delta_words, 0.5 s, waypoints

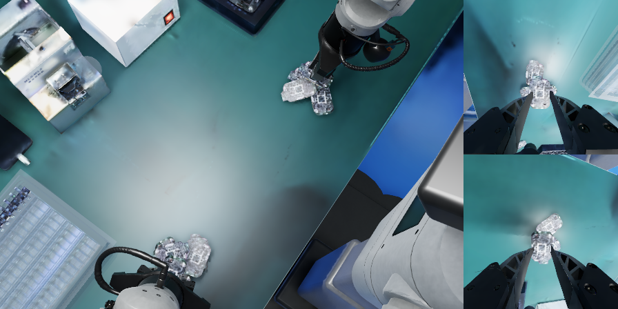R 160 899 420, -24 96 -12, -45 -22 -87, 36. L -101 892 48, 4 94 33, -95 -7 30, 36. Camera 947, 0 96 28, 100 0 0

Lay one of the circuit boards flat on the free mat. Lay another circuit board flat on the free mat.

R left 46 up 13 near 15 tipaway 4 cw 4 tipright 7 close 11 L right 1 up 13 away 57 tipnear 10 ccw 39 tipright 2 close 11
